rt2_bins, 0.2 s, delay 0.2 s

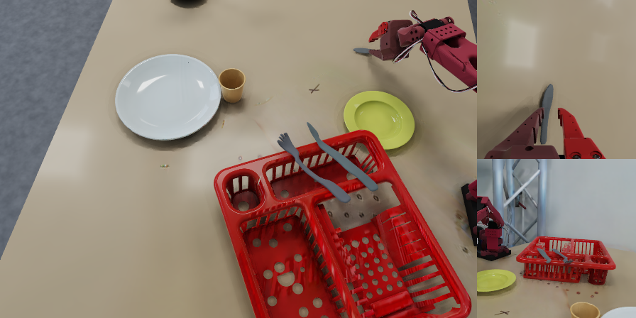R 156 -334 39, 25 -56 -79, 13 -79 60, 14. Camera 380 212 568, 3 -45 -89, -100 -7 0

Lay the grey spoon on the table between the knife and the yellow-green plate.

0 134 150 132 149 119 115 211
